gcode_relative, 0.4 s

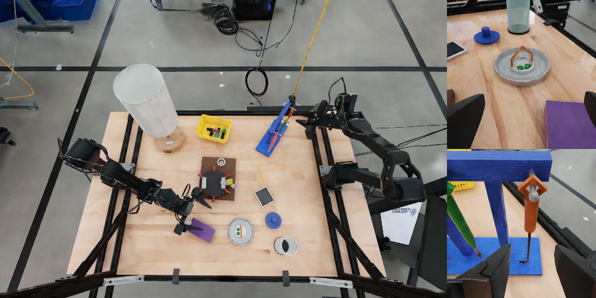R 255 -320 146, 47 70 -54, 84 -55 1, 33. L -157 84 84, -33 -86 -39, -93 36 1, 79. Camera -253 6 932, 41 1 -91, 1 -100 -1

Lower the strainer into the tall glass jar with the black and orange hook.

T1 G91 G1 X3.3 Y6.1 Z-0.3 A0.0 B-0.1 C0.1 S34.2
T2 G91 G1 X0.3 Y0.0 Z-0.3 A0.0 B0.0 C0.0 S79.3
